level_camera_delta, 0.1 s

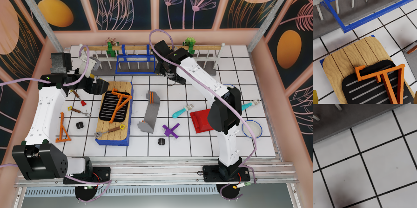R 69 768 581, 9 88 46, 93 9 -36, 93. L -244 703 501, 47 69 55, 83 -14 -54, 74. Camera 945, 0 88 48, 100 0 0

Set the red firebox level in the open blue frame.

R533497464490517506501 L500500500500500500501
